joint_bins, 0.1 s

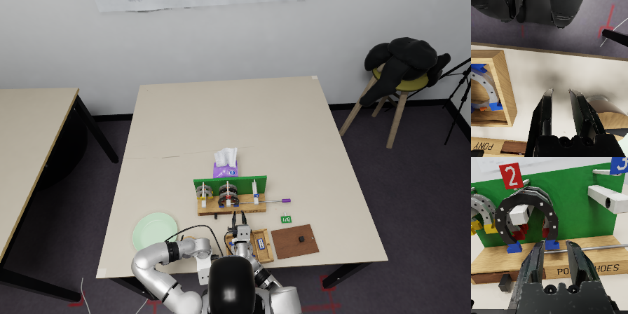R joints -21 -1 33 -2 11 3 -38, 355 -29 107, 100 -1 0, -1 -99 -11, 24. L joints -101 70 -101 -34 4 -11 -69, 188 108 64, 1 -1 -100, -10 99 -1, 19. Camera -88 2 1150, 57 -3 -82, -7 -100 -1

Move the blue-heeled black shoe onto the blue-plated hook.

120 130 123 139 131 124 131 71 128 128 128 128 128 128 128 61
